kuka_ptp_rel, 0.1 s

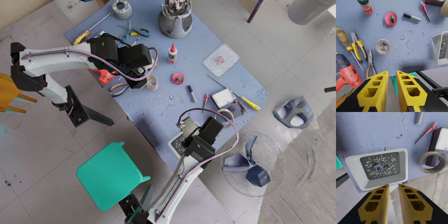R joints 20 113 101 -68 0 -69, 396 -169 139, 19 7 -98, 98 -3 18, 18. L joints -24 100 96 -72 1 -26, 338 153 195, 23 -13 -97, 2 -99 13, 15. Camera 279 -132 903, 11 16 -98, 83 -56 0

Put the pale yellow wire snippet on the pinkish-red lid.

R: PTP_REL {A1 -0.63, A2 -2.04, A3 -0.87, A4 -0.41, A5 0.19, A6 1.98}
R: GRIP(17.6)
L: PTP_REL {A1 -1.37, A2 2.34, A3 2.28, A4 -0.03, A5 0.02, A6 -1.64}
L: GRIP(15.3)
